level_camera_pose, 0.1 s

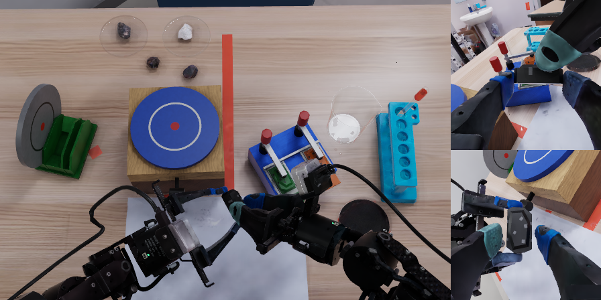R 22 761 214, -83 32 46, 54 66 51, 32. L 11 766 213, 87 0 49, 47 26 -84, 44. Camera 901, 0 93 36, 100 0 0
R506690304417532546554566551032 L503692303587500549547526416044

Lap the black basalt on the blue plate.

R506690304417533546554566551027 L503692303587500549547526416000
